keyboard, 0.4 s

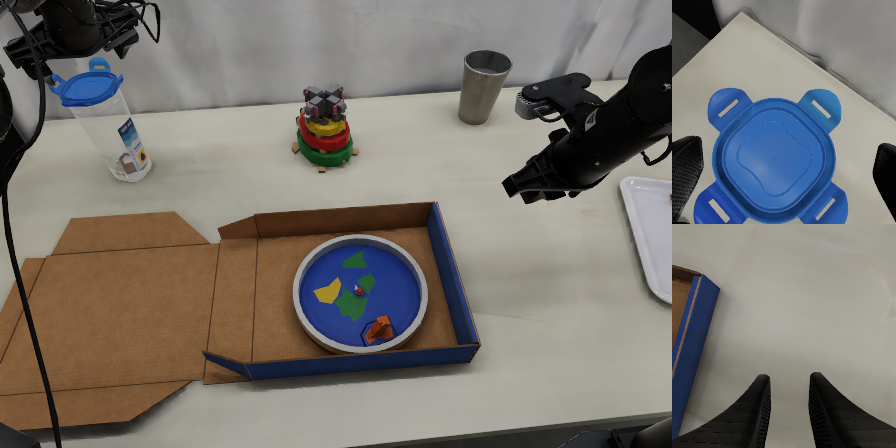R 252 396 373, -10 93 34, 94 -3 35, 21. L -375 327 572, -40 81 44, 74 0 67, 98. Camera 548, -1 78 63, 100 2 0

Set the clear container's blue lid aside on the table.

R> d10 r3 w7 e4 j1
